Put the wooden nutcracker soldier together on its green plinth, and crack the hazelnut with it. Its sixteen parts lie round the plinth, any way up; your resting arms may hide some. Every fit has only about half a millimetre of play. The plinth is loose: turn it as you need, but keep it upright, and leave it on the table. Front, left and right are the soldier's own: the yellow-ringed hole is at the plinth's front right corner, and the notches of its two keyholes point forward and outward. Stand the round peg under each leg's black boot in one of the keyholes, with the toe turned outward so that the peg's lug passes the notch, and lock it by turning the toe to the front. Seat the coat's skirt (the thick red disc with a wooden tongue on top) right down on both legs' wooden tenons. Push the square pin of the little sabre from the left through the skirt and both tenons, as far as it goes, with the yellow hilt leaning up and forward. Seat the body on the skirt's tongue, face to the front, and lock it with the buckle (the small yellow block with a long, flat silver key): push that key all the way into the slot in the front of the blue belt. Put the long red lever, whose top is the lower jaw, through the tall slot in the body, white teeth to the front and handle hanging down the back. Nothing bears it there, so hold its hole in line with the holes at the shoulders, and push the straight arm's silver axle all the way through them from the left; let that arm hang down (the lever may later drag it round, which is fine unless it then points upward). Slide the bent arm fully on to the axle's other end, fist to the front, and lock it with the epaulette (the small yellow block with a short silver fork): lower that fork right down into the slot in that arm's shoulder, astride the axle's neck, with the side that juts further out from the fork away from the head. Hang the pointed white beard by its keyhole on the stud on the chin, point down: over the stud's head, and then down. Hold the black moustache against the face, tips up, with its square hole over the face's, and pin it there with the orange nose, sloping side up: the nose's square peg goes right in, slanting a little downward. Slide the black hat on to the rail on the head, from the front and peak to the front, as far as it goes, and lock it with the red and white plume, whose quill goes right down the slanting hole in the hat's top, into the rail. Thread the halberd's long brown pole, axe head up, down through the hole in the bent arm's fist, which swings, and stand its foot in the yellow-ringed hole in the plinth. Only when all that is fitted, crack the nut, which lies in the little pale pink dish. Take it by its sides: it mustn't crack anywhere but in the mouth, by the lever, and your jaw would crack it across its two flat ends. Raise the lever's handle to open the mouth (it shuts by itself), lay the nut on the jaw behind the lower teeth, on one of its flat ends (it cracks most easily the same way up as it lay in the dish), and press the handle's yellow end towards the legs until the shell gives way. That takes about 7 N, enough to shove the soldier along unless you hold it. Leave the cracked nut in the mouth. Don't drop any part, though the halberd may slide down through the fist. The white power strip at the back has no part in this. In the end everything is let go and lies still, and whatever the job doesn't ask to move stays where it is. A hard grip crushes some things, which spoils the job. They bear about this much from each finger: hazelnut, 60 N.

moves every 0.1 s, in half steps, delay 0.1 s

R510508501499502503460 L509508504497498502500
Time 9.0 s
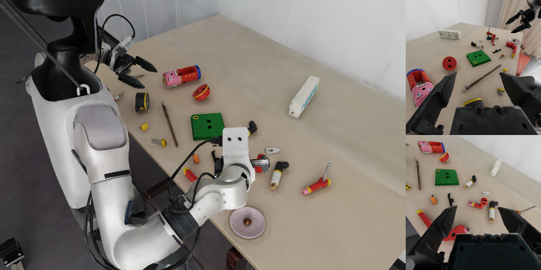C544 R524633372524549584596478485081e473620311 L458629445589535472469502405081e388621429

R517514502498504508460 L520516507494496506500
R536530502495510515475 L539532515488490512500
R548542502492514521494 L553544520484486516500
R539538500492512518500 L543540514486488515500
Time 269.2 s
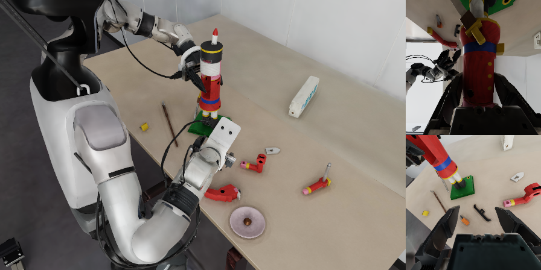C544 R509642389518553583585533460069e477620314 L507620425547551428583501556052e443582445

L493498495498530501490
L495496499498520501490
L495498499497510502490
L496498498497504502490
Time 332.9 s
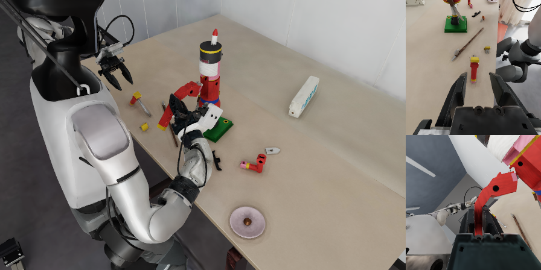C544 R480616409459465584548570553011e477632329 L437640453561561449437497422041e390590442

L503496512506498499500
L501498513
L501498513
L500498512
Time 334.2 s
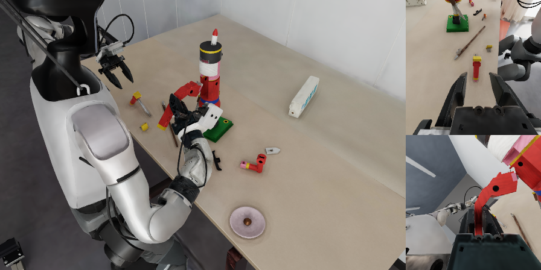C544 R480616409459465584548570553011e477632329 L437639454561563452438500422041e391590442

L516520484
L515530478496504505500
L510526481498504504500
L509522483
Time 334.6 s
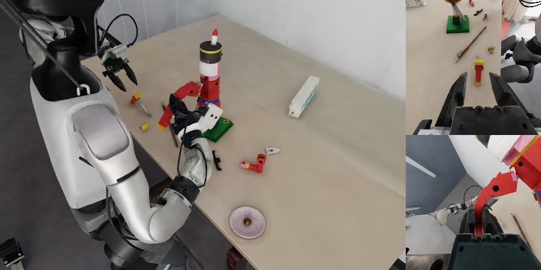C544 R480616409459465584548570553011e477632329 L441642452561562451437501423041e391592442

L505520485
L508516486
L508514486
L508514486
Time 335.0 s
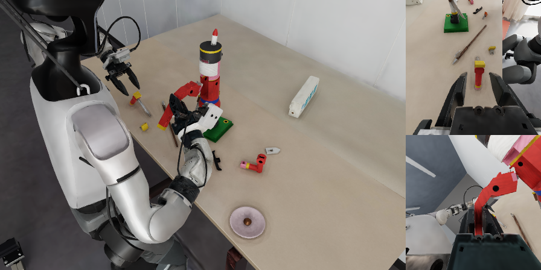C544 R480616409459465584548570553011e477632329 L442644451560563451436501423041e391594443

L509514488
L507512489
L506512490
L504508491
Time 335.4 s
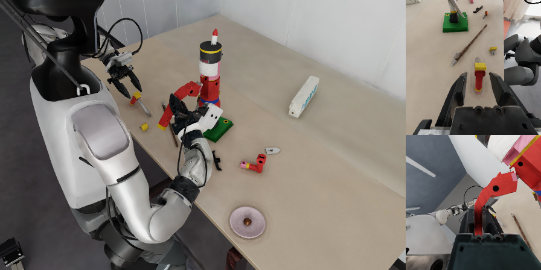C544 R480616409459465584548570553011e477632329 L444646450560563451436501423041e391595443

L502504492
L499504494498502501467
L500502496498502501467
L500502496498502501480
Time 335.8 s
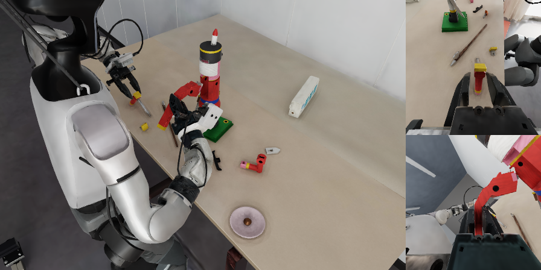C544 R480616409459465584548570553011e477632329 L444646449560562451436500423024e391595443

L499504494499502503489
L500502496498500501489
L498502497498500501489
hold
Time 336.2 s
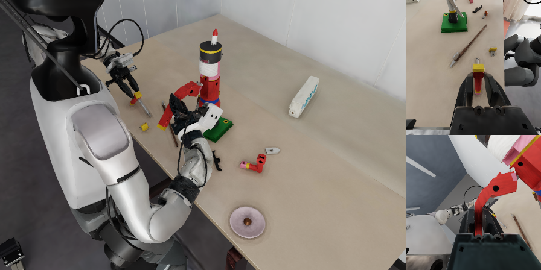C544 R480616409459465584548570553011e477632329 L444646449560562450436500423020e391595443

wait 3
R498500497 L500498500
R493500492 L500492500
R494500494 L500482500
R495498496 L500470500
R501498502 L514456501499500494490
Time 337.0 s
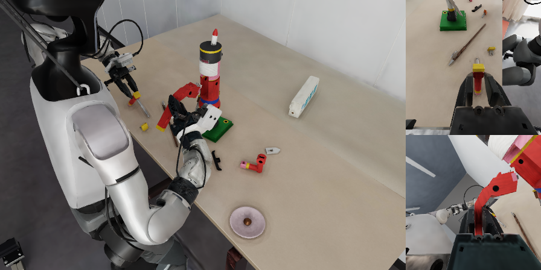C544 R480616408459465584548571552011e477632328 L442645448558564450437497423020e391593443

R506498506 L529446502496502486490
R505498504 L547440501490500476490
L556442500484500472490
L566442501479498468490
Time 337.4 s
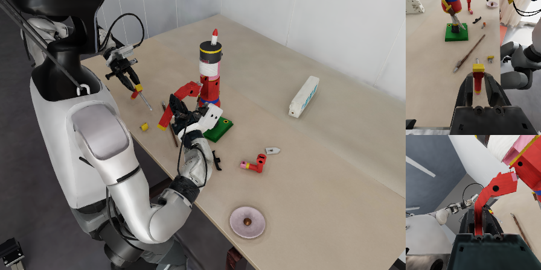C544 R480616409459465584548570553011e477632329 L449636448564554446435500424020e392593443

L566448501476498470490
L542468501482498481490
L542466501482500481490
L554458501480500474490
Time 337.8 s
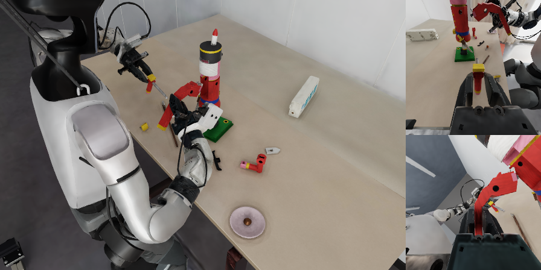C544 R480616409459465584548570553011e477632329 L458630448571538441436500423020e396601445

L545462502484500477490
L545464502482498478490
L549458501481498476490
L547458501484500477490
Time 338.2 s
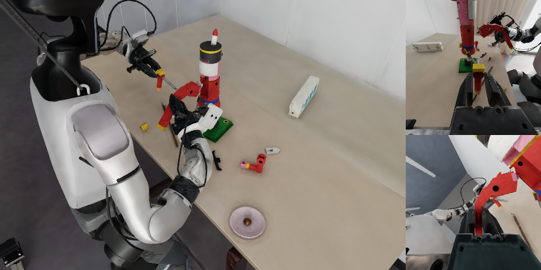C544 R480616408459465584548570553011e477632329 L466626448575522438437500423020e400606446

L537466499487500482490
L534468499489500481490
L536466498489500481490
L531470501493500483490
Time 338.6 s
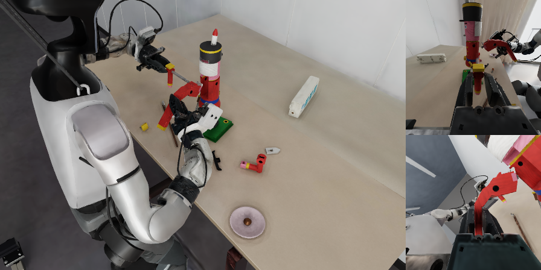C544 R480616408459465584548570553011e477632329 L473621447577509437436500423020e405610447

L524474498495500487490
L521478497497500490490
L520480495497500490490
L519478493497500490490
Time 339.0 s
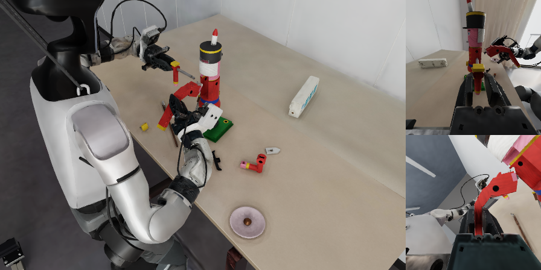C544 R480616408459465584548570553011e477632329 L477620447577503437437500423020e408612447

L518480494498500492490
L517480493499500491490
L516482491500502493490
L509484492500502493490
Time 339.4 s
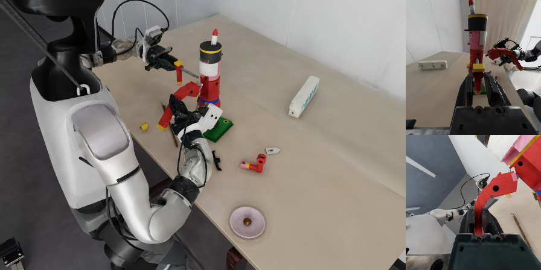C544 R480616408459465584548570553011e477632329 L480619446578500437437499422020e409612447

L507484496501502495490
L505484497501502495490
L505484497501500495490
L505484497503500494490
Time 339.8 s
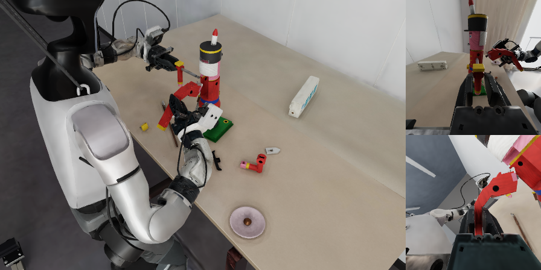C544 R480616408459465584548570553011e477632329 L480619445578500437437499422020e410612447

L503486498
L501490502
L501492502
L501494502
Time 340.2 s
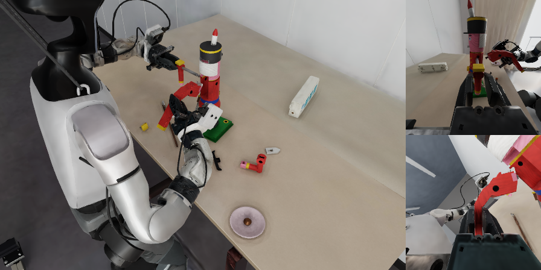C544 R480616408459465584548570553011e477632329 L480618445577499437437501423020e410612447

hold
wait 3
R502500499
R503500498500498500490
R509502495502494499490
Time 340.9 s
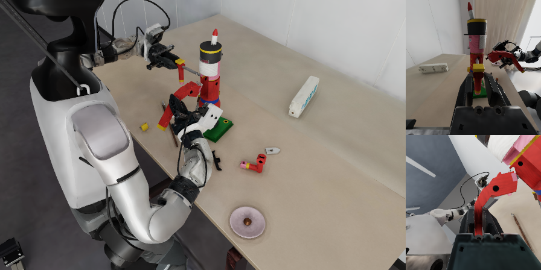C544 R480616408459464584548570553011e478632329 L481617445578499437437502422020e410612447

R513504495502492499490
R515506494502490499490
R512506493500490500490
R509506495499492498490
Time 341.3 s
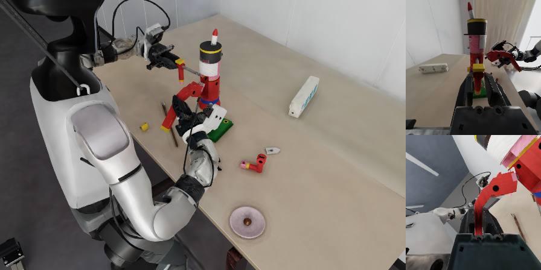C544 R482616407455463581546569556011e480631330 L481617445578499437437502422020e410612447

R507504496499494498490
R503502498
hold
hold
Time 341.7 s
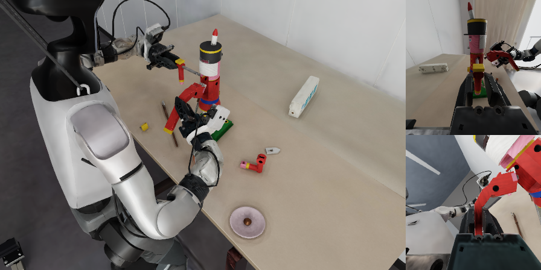C544 R483617407453463580544569558011e481630330 L481617445578499437437502422020e410612447

hold
R502502503
R503502505
R507500508
R505500509
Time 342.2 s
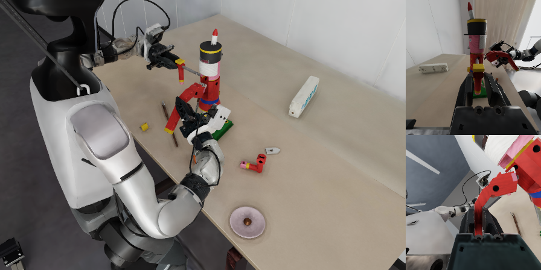C544 R484617407452464580545569558011e482630331 L481617445578499437437502422020e410612447

R505500509
R504500507
R503500505
R503498505
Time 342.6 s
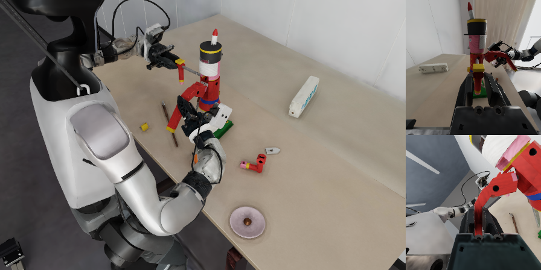C544 R485617408453464580544569557011e483630332 L481617445578499437437502422020e410612447

R503498505
R504498507
R503498505
R502500503
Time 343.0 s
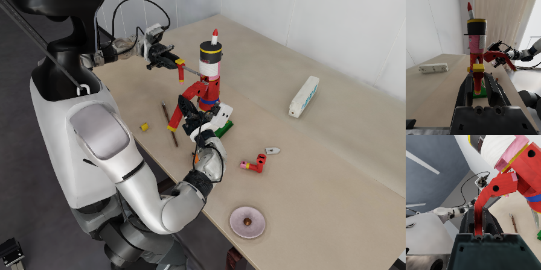C544 R485617409453464580544569557011e483630333 L481617445578499437437502422020e410612447

hold
hold
hold
hold
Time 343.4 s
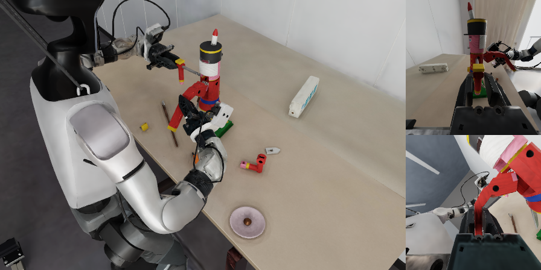C544 R486617409452464580544569557011e483630333 L481617445578499437437502422020e410612447

R503498505
R505498509
R508500509
R509500511
R510500513
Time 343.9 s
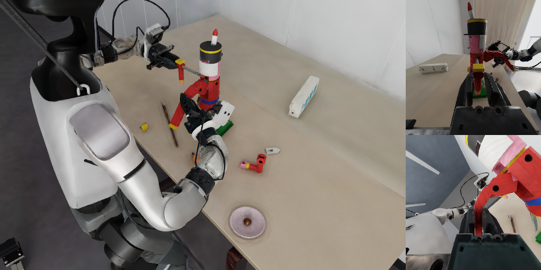C544 R487617411452464580545568558011e484630335 L481617445578499437437502422020e410612447

R510500513
R510502513
R510502513
R510502513
